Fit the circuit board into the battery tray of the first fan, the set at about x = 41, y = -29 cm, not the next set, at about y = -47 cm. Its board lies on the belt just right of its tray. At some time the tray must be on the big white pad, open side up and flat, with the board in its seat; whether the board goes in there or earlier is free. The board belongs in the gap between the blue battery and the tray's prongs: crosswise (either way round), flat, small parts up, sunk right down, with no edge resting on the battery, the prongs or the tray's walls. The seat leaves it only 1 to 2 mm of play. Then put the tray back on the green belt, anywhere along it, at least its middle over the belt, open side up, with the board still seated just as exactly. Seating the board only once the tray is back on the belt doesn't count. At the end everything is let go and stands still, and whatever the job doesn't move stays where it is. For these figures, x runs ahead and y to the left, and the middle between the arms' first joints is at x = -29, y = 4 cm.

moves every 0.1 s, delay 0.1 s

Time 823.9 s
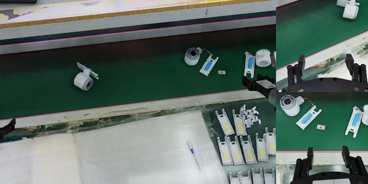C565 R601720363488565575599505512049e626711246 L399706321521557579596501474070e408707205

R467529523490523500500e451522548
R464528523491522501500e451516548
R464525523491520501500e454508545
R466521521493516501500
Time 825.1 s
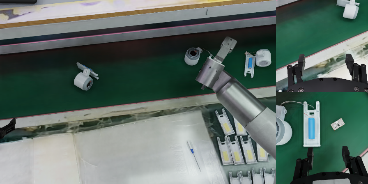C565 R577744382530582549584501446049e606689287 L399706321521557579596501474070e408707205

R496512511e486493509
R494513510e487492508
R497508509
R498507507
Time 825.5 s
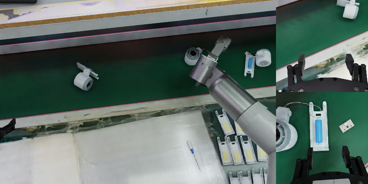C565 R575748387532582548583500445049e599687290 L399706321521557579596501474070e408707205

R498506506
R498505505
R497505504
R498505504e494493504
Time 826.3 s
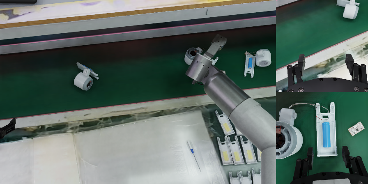C565 R573752390532582548583500445049e594686292 L399706321521557579596501474070e408707205

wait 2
R501508503
R503516505
R504518502
R503517500
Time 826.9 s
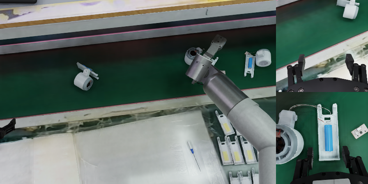C565 R573756392531582548583500445049e592686293 L399706321521557579596501474070e408707205

R501510499499500500480
R500505499499500500480
R500502499500500500487
R500501499500500500493
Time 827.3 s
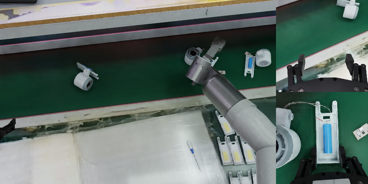C565 R574759392532582548583500445037e591688293 L399706321521557579596501474070e408707205

R501501499500500500493
R501502499500500500493
R500495497
R498489496
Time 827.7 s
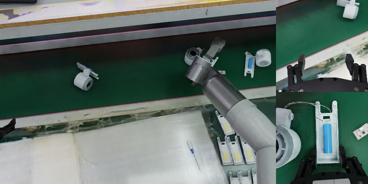C565 R574758391532582548583500445037e592687293 L399706321521557579596501474070e408707205

R497480495
R495473494
R497481497
R499492500
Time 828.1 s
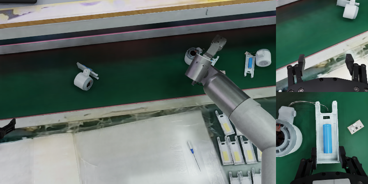C565 R572751389532582548584500445037e595685292 L399706321521557579596501474070e408707205

hold
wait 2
R495499490500497500490
R490498481500493500490
R485500472499489500490
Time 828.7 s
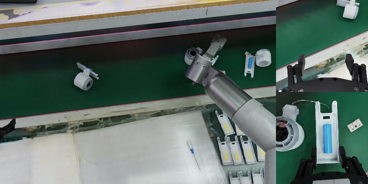C565 R571750387530582549585500447037e598685291 L399706321521557579596501474070e408707205

R484500468499487500490
R486501471500488500490
R487501471500489500490
R485500468499488500490e521492490
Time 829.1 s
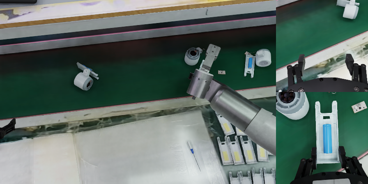C565 R565749376521582553593501462037e608685287 L399706321521557579596501474070e408707205

R484500469499488499490e519490491
R485498471501488499490
R483498469501487500490
R485499469500488500490
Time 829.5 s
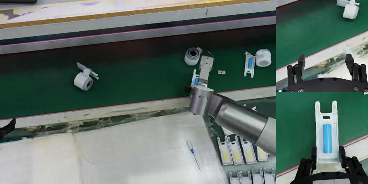C565 R558748363512582556598500478037e616683283 L399706321521557579596501474070e408707205

R485500469499488500490
R483500467499488500490e512491493
R484500469500488500490e511490494
R484498470500488500490
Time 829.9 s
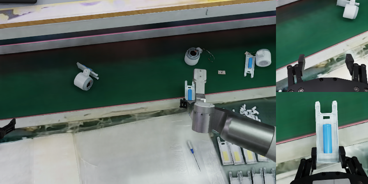C565 R551748349501582557600501498037e622681279 L399706321521557579596501474070e408707205

R485498469500488499490
R484499470500488500490
R484499469500488500490
R484500467500489500490
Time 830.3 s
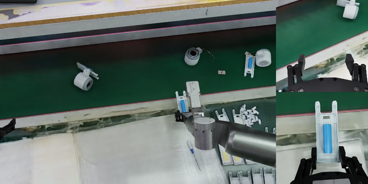C565 R545746337492582557599500514037e625679277 L399706321521557579596501474070e408707205

R483500467499489500490
R483503467499488500490e503495498
R484505469500488500490e503496498
R487504473500490499490
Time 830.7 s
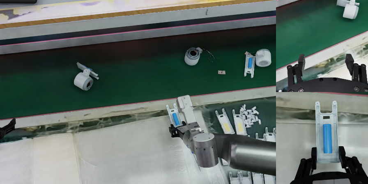C565 R539746326483582555596500528037e627679275 L399706321521557579596501474070e408707205

R493503483499494500490
R495509489499497500490
R497514491500498500490
R496515490
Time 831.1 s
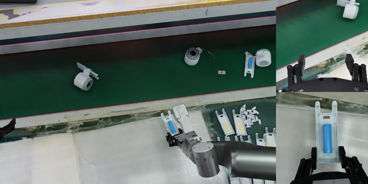C565 R536749319479581554593500536037e627679275 L399706321521557579596501474070e408707205

R496513491499498500490
R496510493
R498507495
R499507497
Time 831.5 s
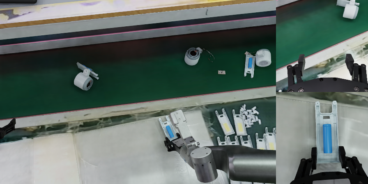C565 R535752317478582553593501537037e626680275 L399706321521557579596501474070e408707205

R499508498e497497504
R499509498e497497504
R500507500
R500506500
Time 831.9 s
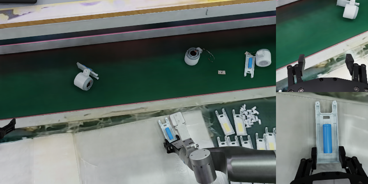C565 R535755316478582553593501538037e626680276 L399706321521557579596501474070e408707205

R500504499500500499514
R500503499499499499513
R500502499499499500509
hold
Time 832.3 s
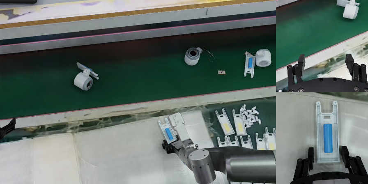C565 R534756316478582553592500538047e625680276 L399706321521557579596501474070e408707205

hold
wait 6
R501489501
R501478502
R510471516501503500500
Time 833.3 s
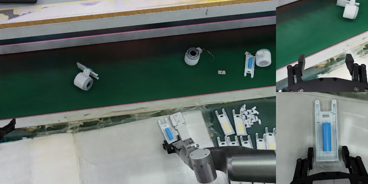C565 R535754316478583552592500538048e626679275 L399706321521557579596501474070e408707205

R520471528501506500500
R525481533501506500500
R524490532500505500500
R524497530499506500500
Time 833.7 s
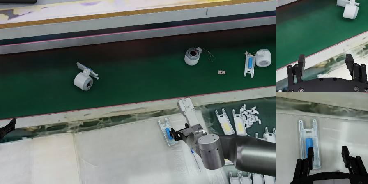C565 R542746325482583553595500533048e630674273 L399706321521557579596501474070e408707205

R524497531500506500500
R524498530500505500500
R524498529500505500500
R524498529500506500500
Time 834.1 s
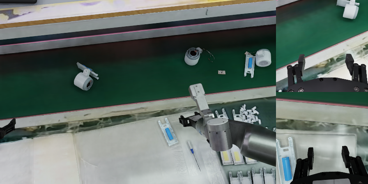C565 R553746339486584553597500525048e632672271 L399706321521557579596501474070e408707205

R524498530499506500500
R523498529499506500500
R523498530500506500500
R522499529500505500500
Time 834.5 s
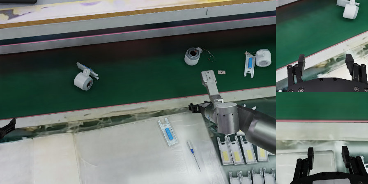C565 R562746349490585553598500518048e632672271 L399706321521557579596501474070e408707205

R522498529499505500500e497505503
R522498529499505500495e496506504
R521500529499505501495
R522501528499505500500
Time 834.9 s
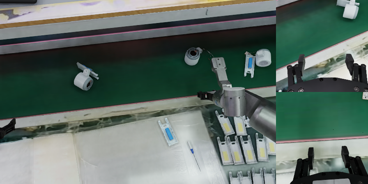C565 R571746361494585552599500511046e630673273 L399706321521557579596501474070e408707205

R522499528500505500500
R521498529500505500500
R522498529500505500500
R521500529500505500500
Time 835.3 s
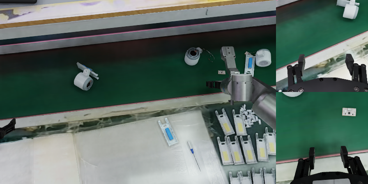C565 R581746373498586551600500503044e627673276 L399706321521557579596501474070e408707205

R521502529499505500500
R518502527499504500500
R511501518500503500500
R506506513
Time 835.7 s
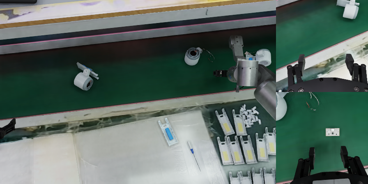C565 R588747383501586550600500497044e622673280 L399706321521557579596501474070e408707205

R503510512500501500500
R504512509e489510507
R502511507e491510505
R501509506499501501500
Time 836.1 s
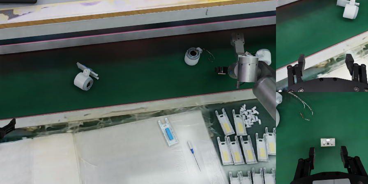C565 R591751388502586551600500496044e618675283 L399706321521557579596501474070e408707205

R500507505
R500505505
R500505504
R500506504500501500500
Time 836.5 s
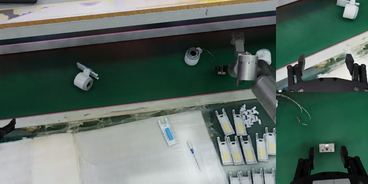C565 R592752390502586550600500495044e616677284 L399706321521557579596501474070e408707205

R500507503
R499505501
R499503500
R498502500
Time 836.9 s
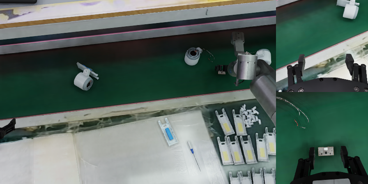C565 R592754391503586550600500494044e615677285 L399706321521557579596501474070e408707205

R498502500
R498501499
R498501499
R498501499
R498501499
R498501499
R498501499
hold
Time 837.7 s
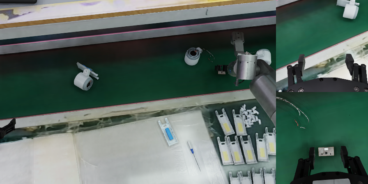C565 R592754391503586550600500494044e615678285 L399706321521557579596501474070e408707205

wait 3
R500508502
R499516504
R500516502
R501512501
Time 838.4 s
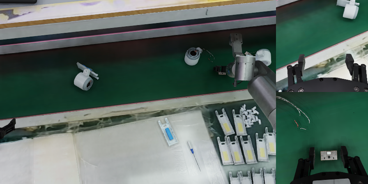C565 R591758392502586550600501494044e613679286 L399706321521557579596501474070e408707205

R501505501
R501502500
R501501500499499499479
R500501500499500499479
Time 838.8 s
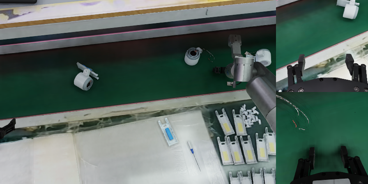C565 R592759392503586550600500494040e612680286 L399706321521557579596501474070e408707205

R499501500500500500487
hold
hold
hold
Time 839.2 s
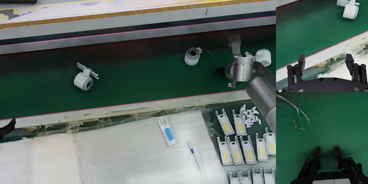C565 R591760392503587550600500494023e612679287 L399706321521557579596501474070e408707205

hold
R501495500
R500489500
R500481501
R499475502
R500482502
